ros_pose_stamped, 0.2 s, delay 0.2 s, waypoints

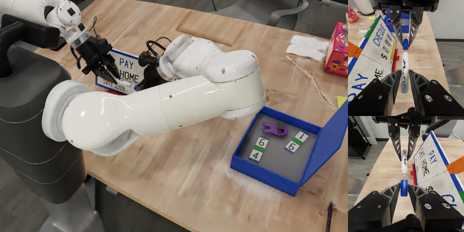R 354 -61 204, -1 65 -76, 100 2 1, 17. L 350 42 204, 2 -65 -76, -100 -3 0, 17. Camera -346 -552 1009, 59 31 -74, 47 -88 0
right_pose: {position: {x: 0.3535, y: -0.0612, z: 0.2043}, orientation: {x: -0.656, y: -0.669, z: -0.246, w: 0.246}}
right_gripper: {position: 0.0169}
left_pose: {position: {x: 0.3500, y: 0.0416, z: 0.2039}, orientation: {x: 0.675, y: -0.652, z: 0.247, w: 0.241}}
left_gripper: {position: 0.0166}

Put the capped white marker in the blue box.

right_pose: {position: {x: 0.3531, y: -0.0514, z: 0.2042}, orientation: {x: -0.661, y: -0.667, z: -0.245, w: 0.242}}
right_gripper: {position: 0.0000}
left_pose: {position: {x: 0.3499, y: 0.0319, z: 0.2046}, orientation: {x: 0.674, y: -0.653, z: 0.248, w: 0.241}}
left_gripper: {position: 0.0000}
